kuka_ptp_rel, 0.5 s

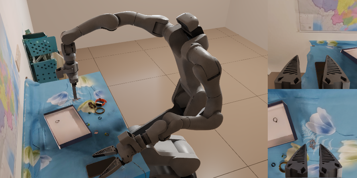R joints 37 -22 -156 -43 155 -68 -6, 433 -333 49, 1 0 -100, -6 -100 0, 58. L joints 91 5 -17 -136 -7 48 -12, 424 336 95, 93 0 -38, 0 -100 0, 119. Base. Camera 525 1131 1060, -27 -78 -56, -94 33 0

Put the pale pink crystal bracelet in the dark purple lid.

R: PTP_REL {A1 -1.35, A2 -0.11, A3 -0.24, A4 0.30, A5 2.25, A6 1.14, A7 -1.68}
R: GRIP(60.4)
